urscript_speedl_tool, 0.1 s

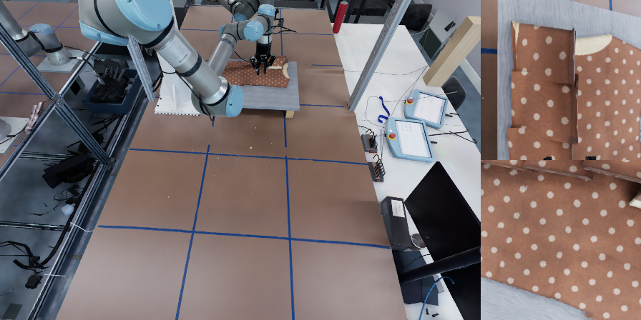R 110 821 1148, -2 100 -8, 96 5 27, 36. L 132 817 1335, -3 91 -41, -7 -41 -91, 36. Camera 1002, 0 82 57, 100 0 0

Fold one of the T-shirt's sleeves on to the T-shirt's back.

speedl(in_tool([-0.010, 0.002, 0.022, -0.03, 0.05, -0.90]), a=5) # right
rq_move(147) # right
speedl(in_tool([0.000, 0.000, 0.000, 0.00, 0.00, 0.00]), a=5) # left
rq_move(149) # left
